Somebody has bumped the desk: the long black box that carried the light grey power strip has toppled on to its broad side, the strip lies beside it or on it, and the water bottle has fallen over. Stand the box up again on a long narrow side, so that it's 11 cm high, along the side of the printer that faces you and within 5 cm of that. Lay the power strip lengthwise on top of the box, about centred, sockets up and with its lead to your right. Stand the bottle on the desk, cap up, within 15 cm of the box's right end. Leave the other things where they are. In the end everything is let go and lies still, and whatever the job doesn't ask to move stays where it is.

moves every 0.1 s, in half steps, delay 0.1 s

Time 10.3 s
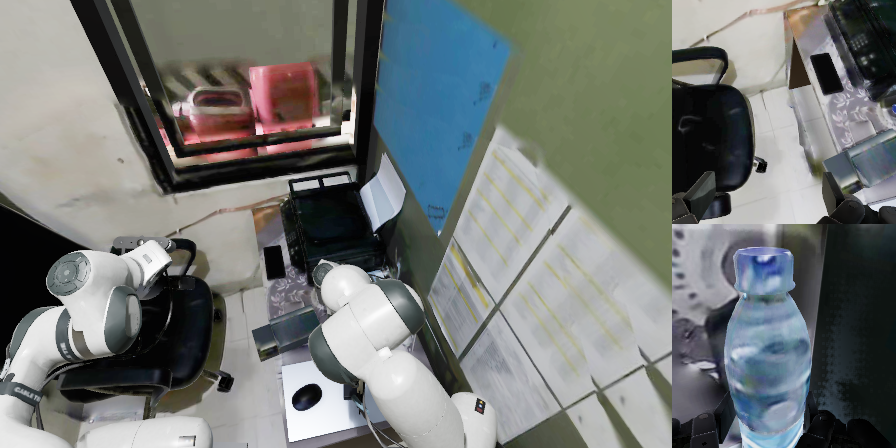C548 R523785428529585544475462589055e517649320 L402696372504587548600498496090e416647221

R504512486494502501460
R505500482494502501460
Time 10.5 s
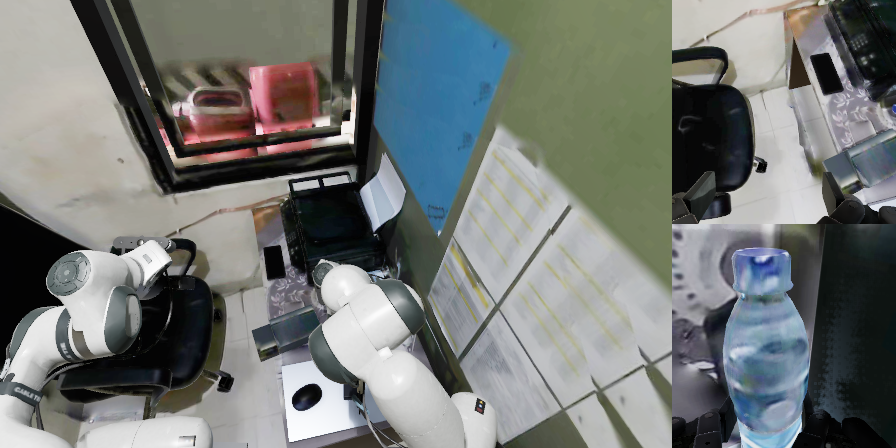C548 R523785428529585544475462589055e518649320 L402696372504587548600498496090e416647221

R498472475494502501460
R492444469
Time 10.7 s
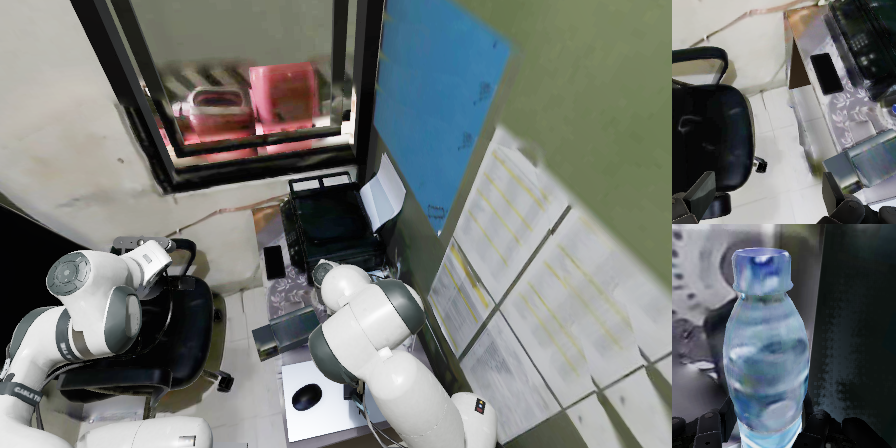C548 R523785428529585544476462589055e518649320 L402696372504587548600498496090e416647221

R479406463499508504490
R467370461505514507490
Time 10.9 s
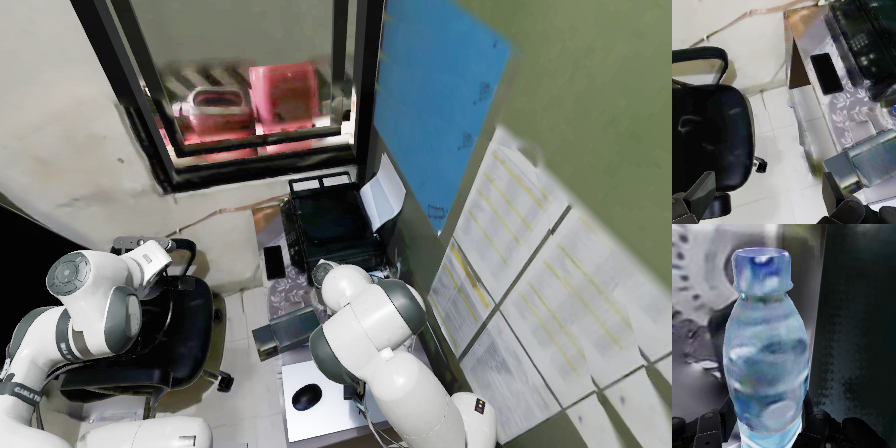C548 R522782426529585543476463590055e518646318 L402696372504587548600498496090e416647221

R465348465518526515490
R469344465527536522490
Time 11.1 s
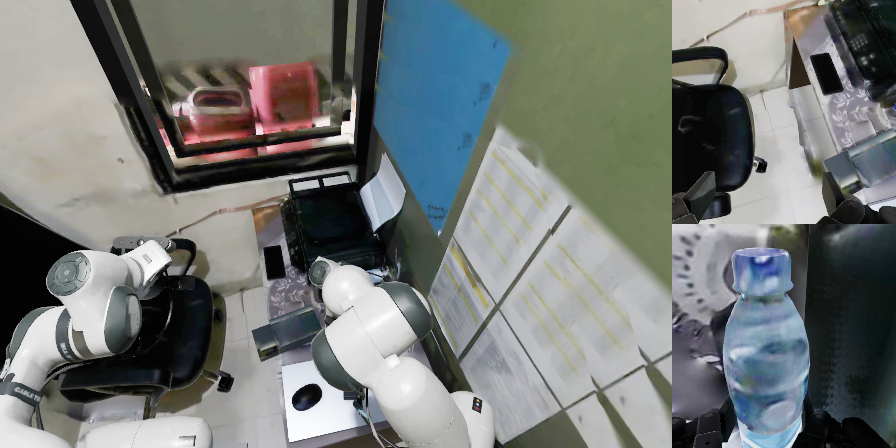C548 R519773425529584546481458589055e520642312 L402696372504587548600498496090e416647221

R483362467532542527490 L501508504495504495500
R494384469534546529490 L503518510489506492500
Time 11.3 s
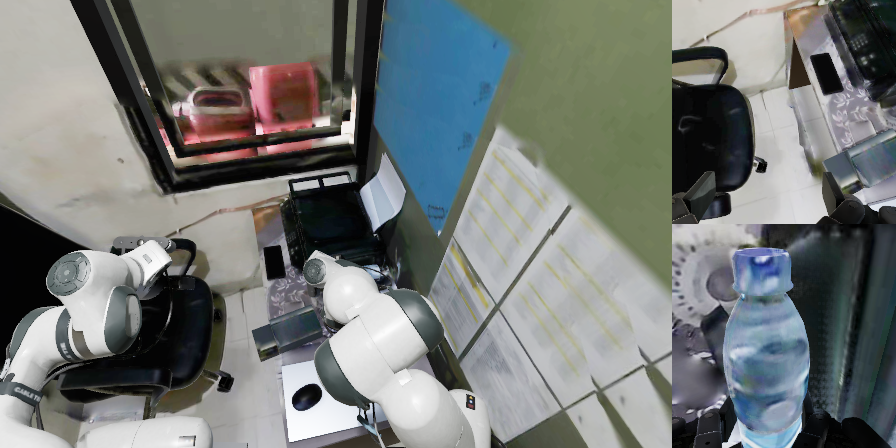C548 R516762424528581552492448585055e522637306 L402697372504588548600498496090e416647222

R506404475534548531490 L507538521477514480495
R513414482536550530490 L513552532468522469495
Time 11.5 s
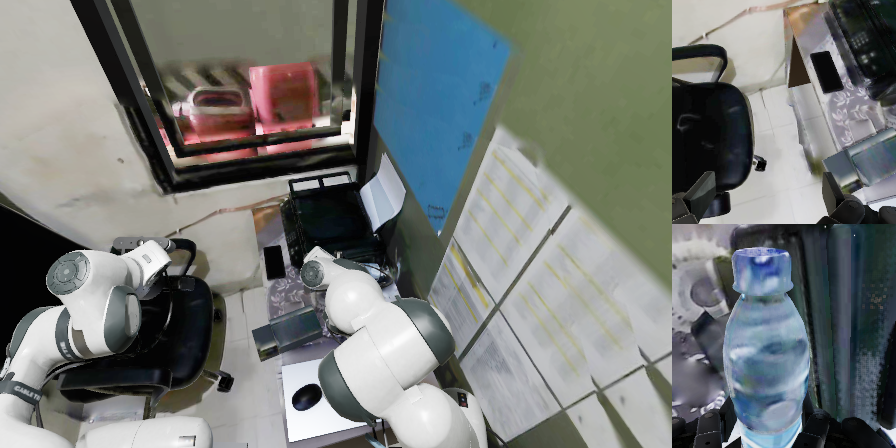C548 R515755422528578556506440580055e523634300 L401699372506589546600496496089e414645224

R518422490538550530490 L520564543460524454492
R521426497540550530490 L519572549453522445500
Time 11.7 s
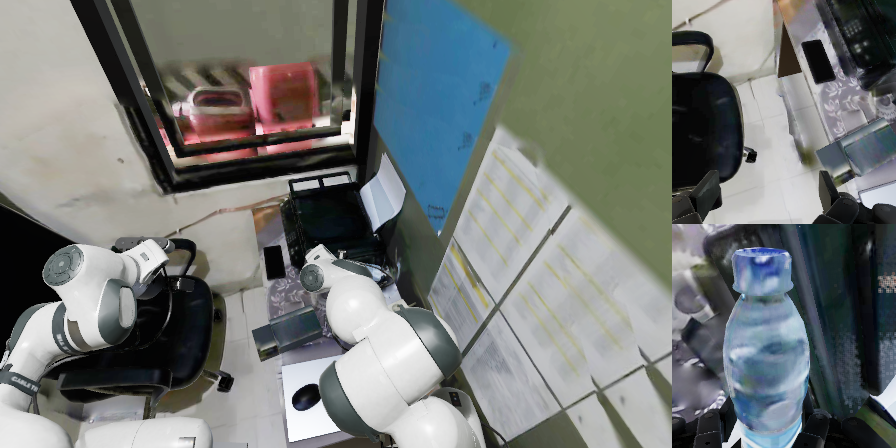C548 R516750421529575560521434572055e523633295 L403703373517591538599485491085e410639230

R526434504544552531490 L517582549452518438491
R531438511546552529490 L513586548453514437500
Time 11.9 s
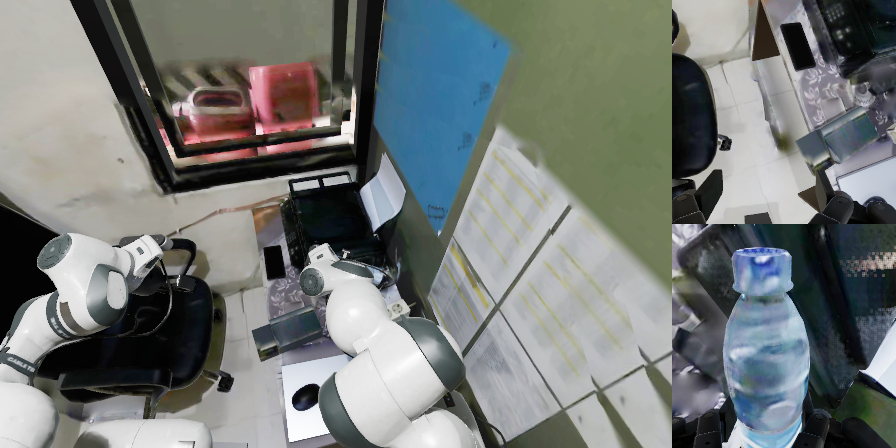C548 R517747420530573562532431565055e522632291 L404708375529591530596473489080e405634237

R536444517551552526490 L514596540455508437491
R542446520553552524490 L513600534455502437495
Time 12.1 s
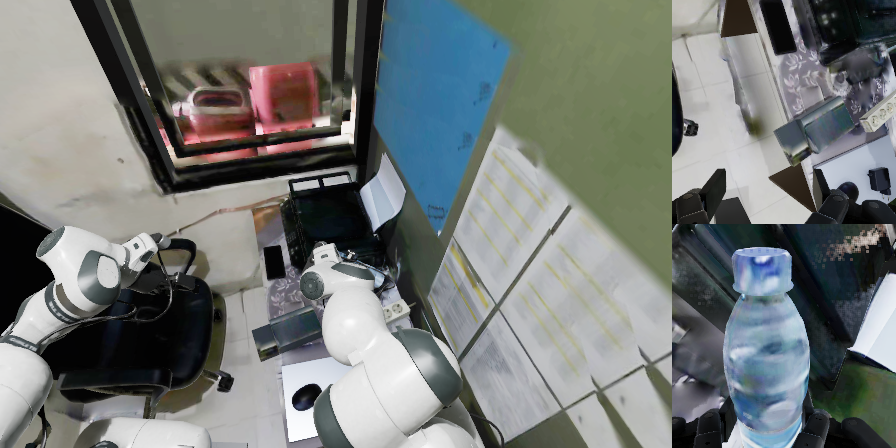C548 R519743420532569565547429553055e520633287 L405715377545587519589456491075e400628250

R547452523553554524490 L517612523459496437491
R553456524555554524490 L518620515463490436494
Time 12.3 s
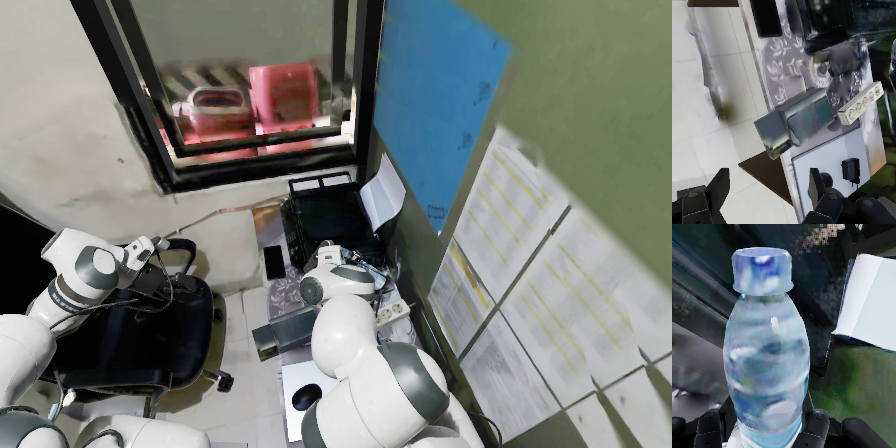C548 R523741420537564568561429534055e513637282 L408725377563577508578437499069e397623267

R557464523555554522490e390608450 L524634501473482437490
R563470523555554522490 L527644492479474438494
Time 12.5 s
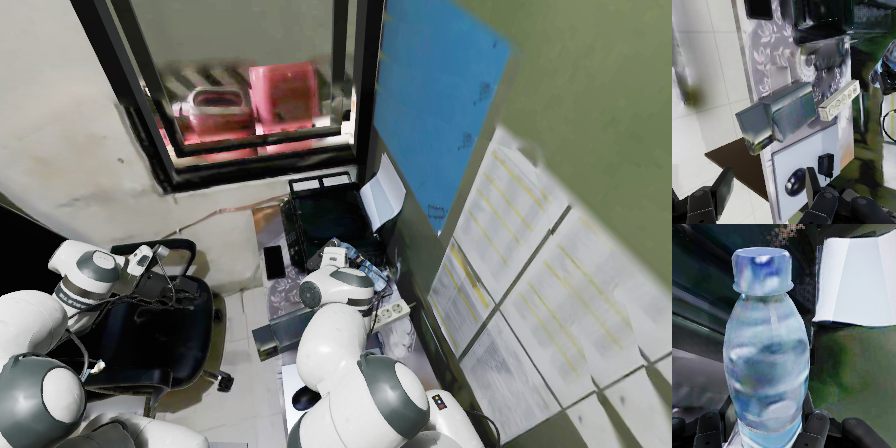C548 R525740420540560569569430521055e509641280 L410731377572569505569428506064e397621278

R568478522555554522490 L537654479490466442494
R568486520555554522490 L545662466498462445500
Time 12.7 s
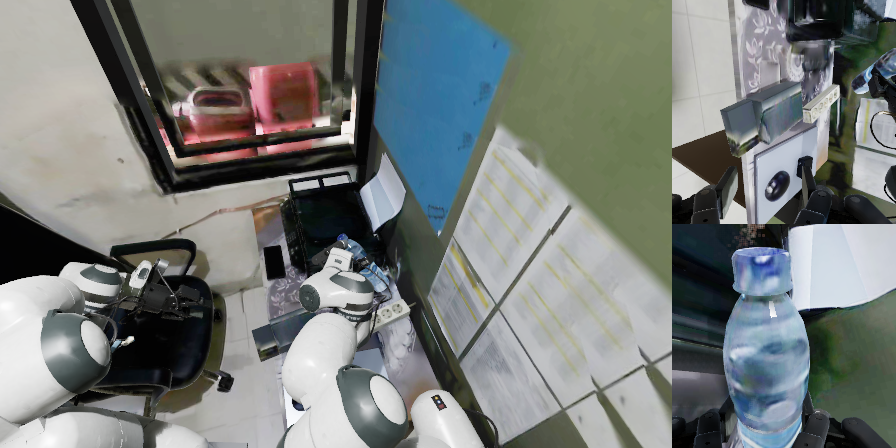C548 R530739421546555570575434502055e503647277 L412741376582556508555418515059e399622293

R568500520555554522490 L553662453507460451500
R572510519553554522490 L556656446515458454500
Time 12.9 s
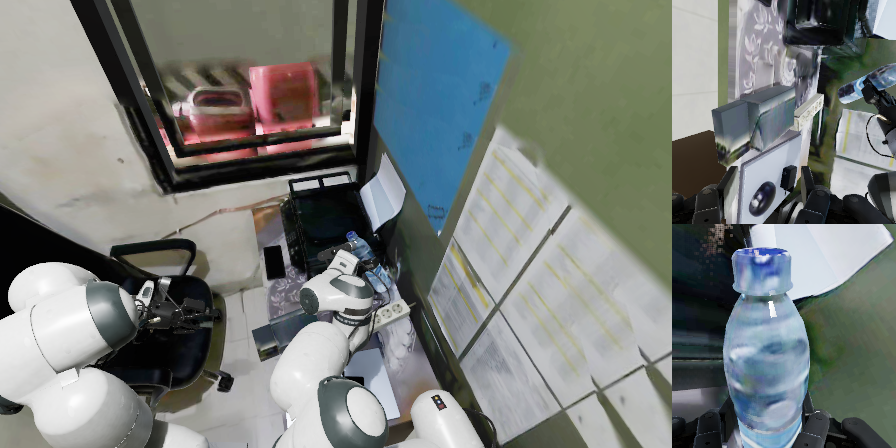C548 R535739421552549570580444479055e497655275 L418755372590541518537409521057e402627313

R578522519554556520490 L560644446522458459500
R582530518552558520490 L564636447528458464500
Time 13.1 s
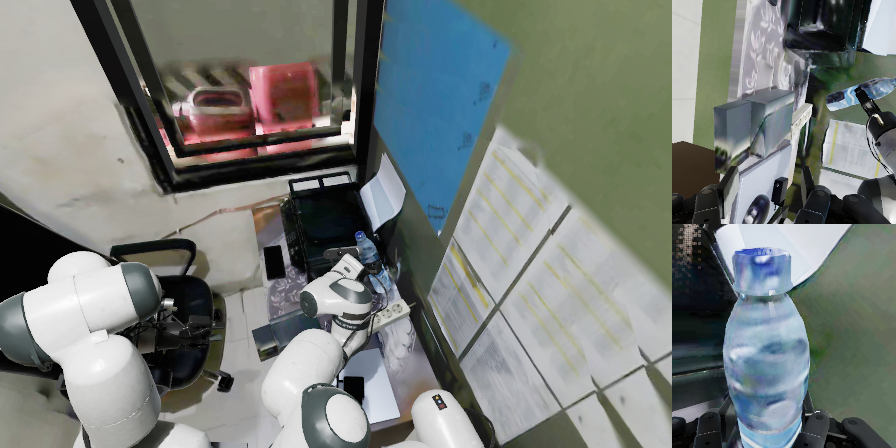C548 R539741421557545568581454463055e492662275 L423765368591529530524405520057e402635328

R582538518551558522490 L564622449531462468500
R578546519549558521490 L566612451533464470500
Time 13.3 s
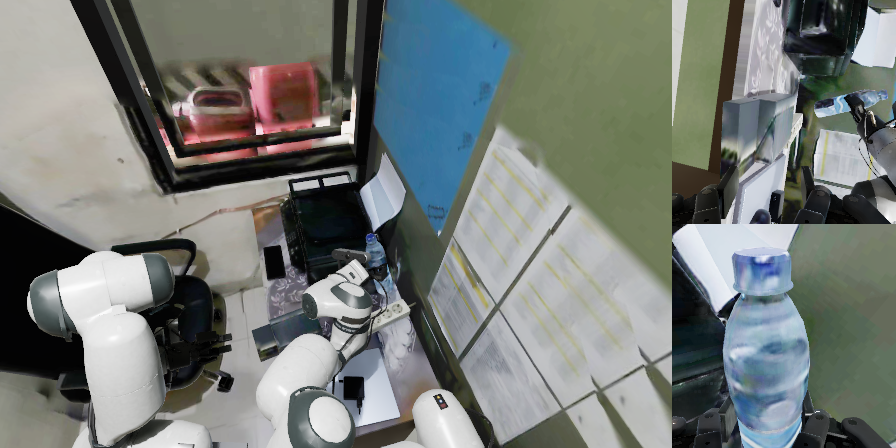C548 R543744421562542566578463450055e490667276 L427772364590522538516403517057e400643338

R574554517547556521490 L556592462532468476500
R571560514547556521490 L544578472529472480500
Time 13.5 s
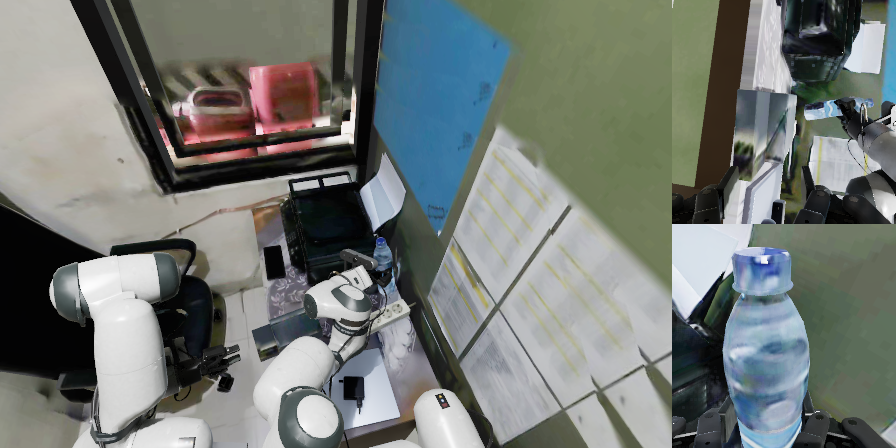C548 R550749421569539561571479433055e487675279 L433781359587511549507401510057e394659350

R559554513538548516490 L526554488522482485500
R549546511531540513490 L512532500516488490500
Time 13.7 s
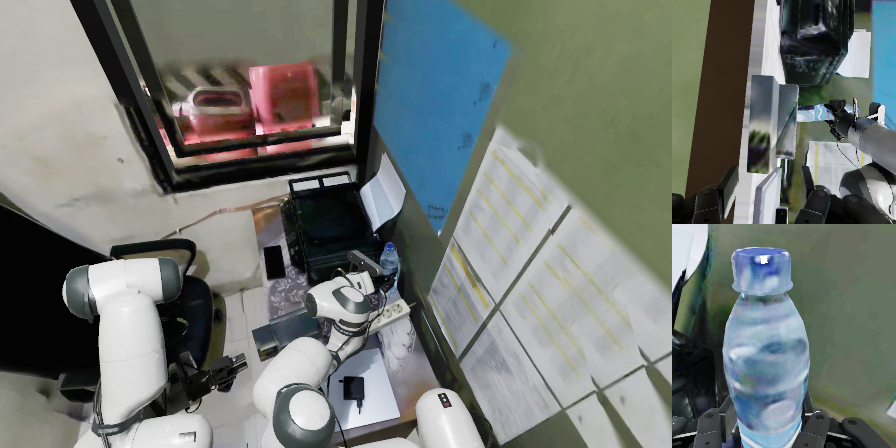C548 R554754422574538556563491423055e485680282 L437786356584504554502400505057e390670355

R533526511519528507490 L503514510511494496500
R523512509510518501490 L500502514508496497500
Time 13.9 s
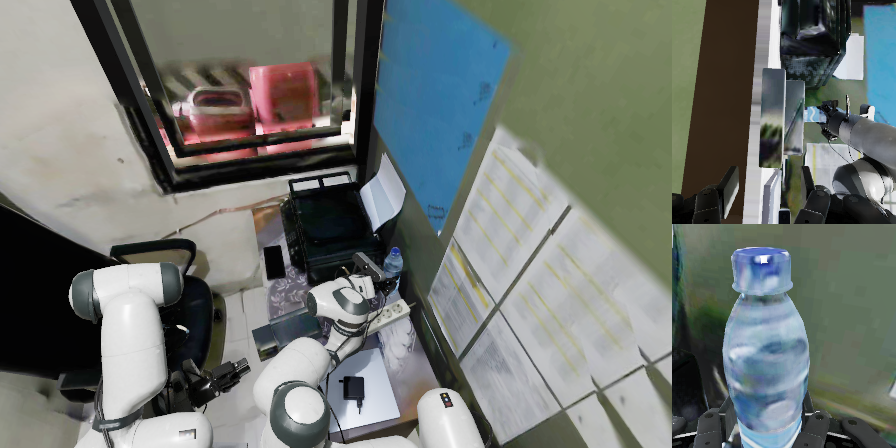C548 R556757422576536554558499419055e484684284 L437789355583502555500400503057e388676356

R515504506504512499490 L500496516506496499500
R512502502500510498490 L502494514506496499500
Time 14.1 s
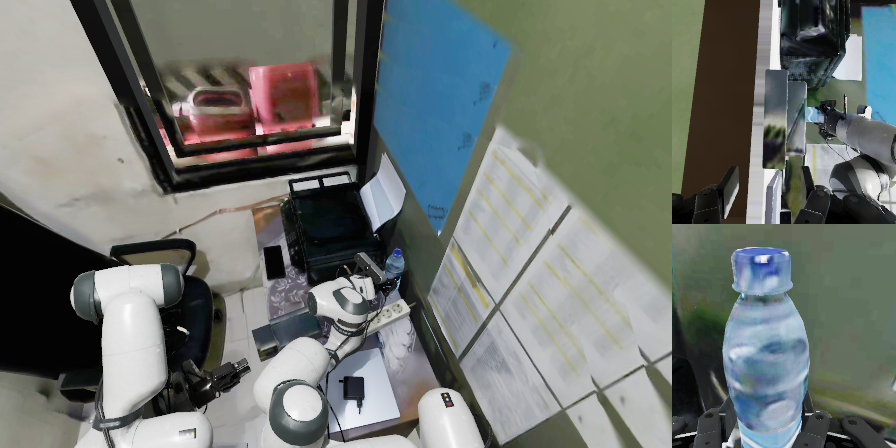C548 R557757423576536554557501418055e484685284 L437789355583501555500400503057e388677357

R512502500498510498490 L502494512506496499500
R512502500498508498490 L501496508
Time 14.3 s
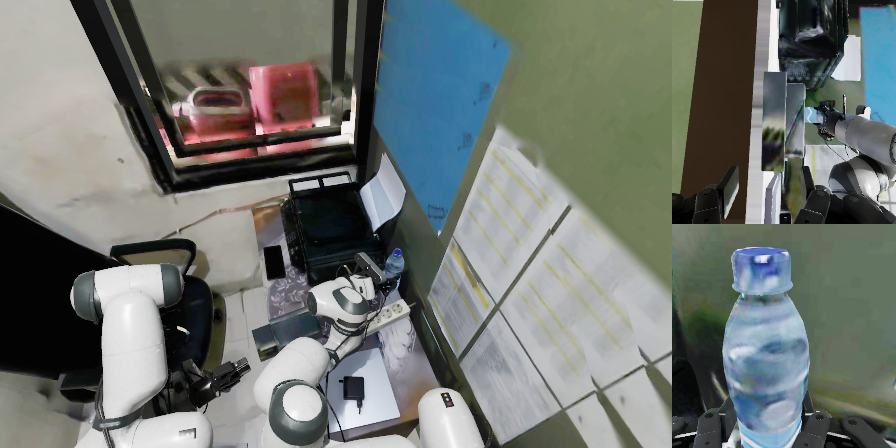C548 R557757423577535553557501418055e484686285 L437789356583501556500400501057e388677357

R510502501496506497490 L499498506
R508502503
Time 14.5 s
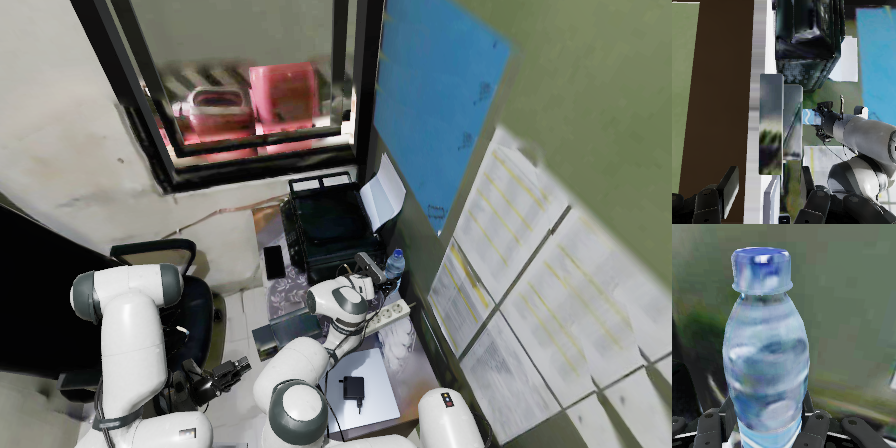C548 R557757423578535552555502416055e484686285 L437788357583500556500400500057e388677357

R506502503
hold
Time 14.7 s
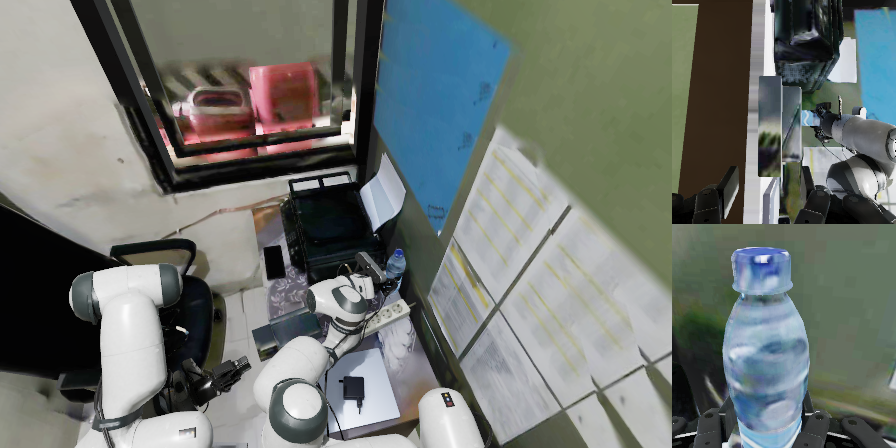C548 R558757423579535550554501416055e484686286 L437788357582499557500400500057e387677356

hold
hold
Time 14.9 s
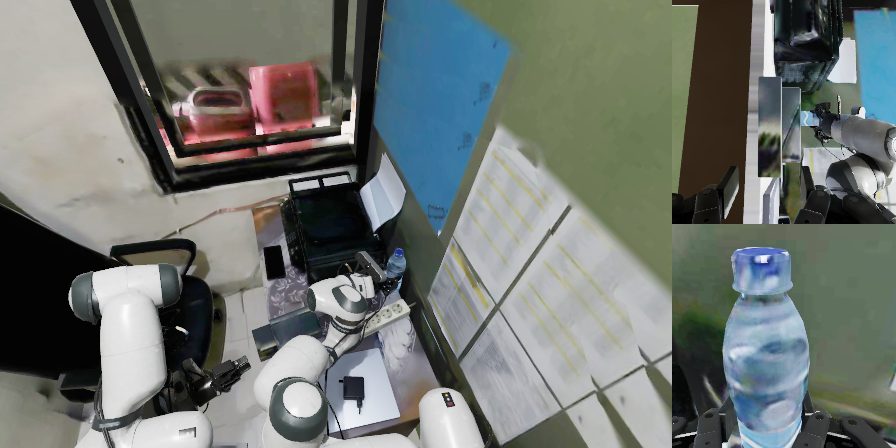C548 R558757423579535550554500416055e484687286 L437788357582499557500400500057e387677356

hold
hold
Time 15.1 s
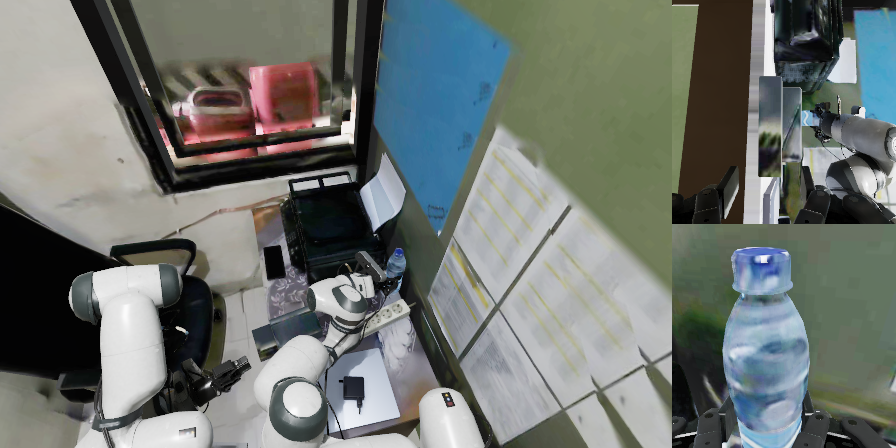C548 R558757423579535550554499416055e484687286 L437788357582499557500400500057e387677356

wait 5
R497504495 L510500503
R495508493 L517500509
R491518491 L535502521
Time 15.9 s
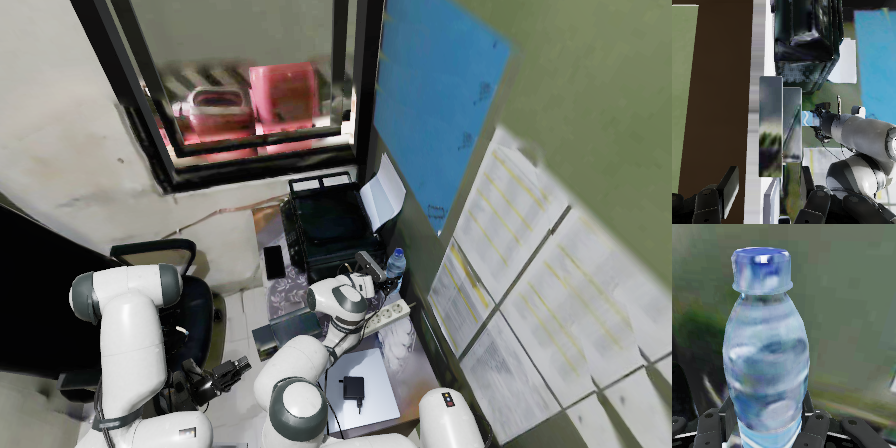C548 R558758423579535550554499416055e484687286 L437788357582499557499400499057e387677357

R490526486 L548502529
R490528486 L558502533
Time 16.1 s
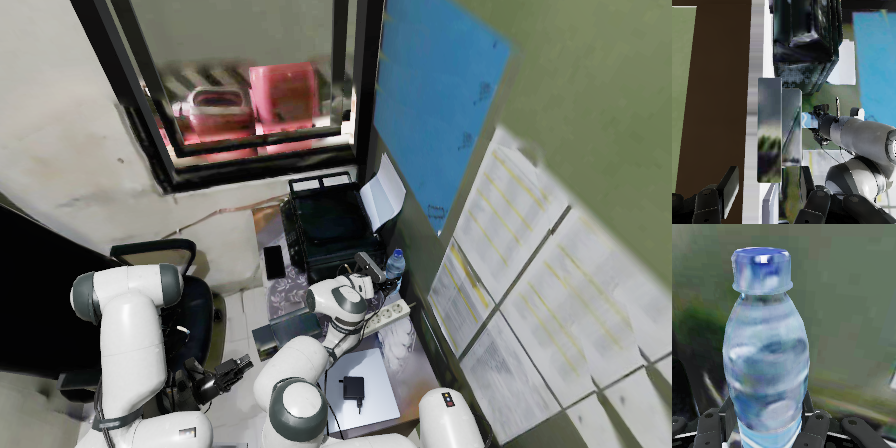C548 R557759423579536550554499416055e484687286 L440788360581498558498400499057e388677357

R492526489 L560504533495504503500
R497520493 L549504525495506505500
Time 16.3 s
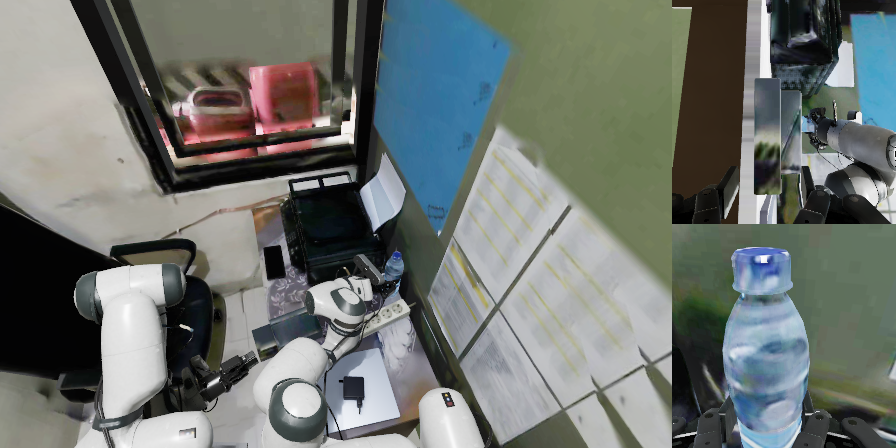C548 R557761422578536550555498416055e484687285 L443788362581497559498400498057e390677357

R500512498 L536502519495506505500
R502508500506502501521 L519500511493506505460
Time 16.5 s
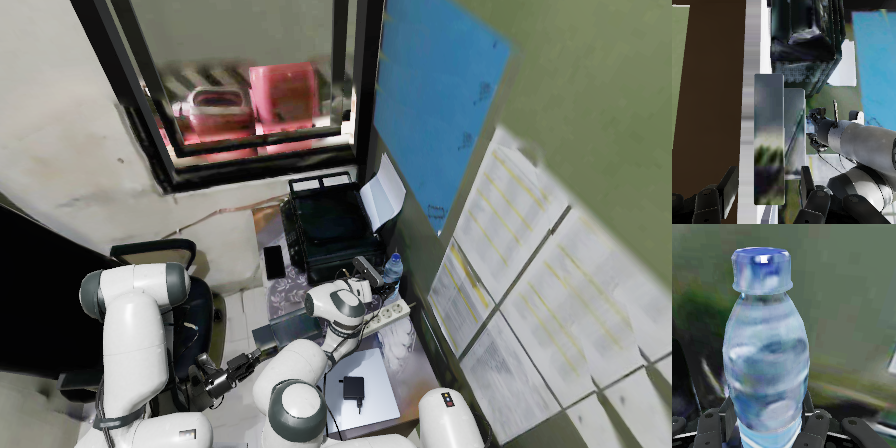C548 R556762421578537550555497416055e484688285 L448789364581497558498400497057e392677358

R500508500506502501521 L507498507493504505460
R496506497504502501521 L501498504493504505460
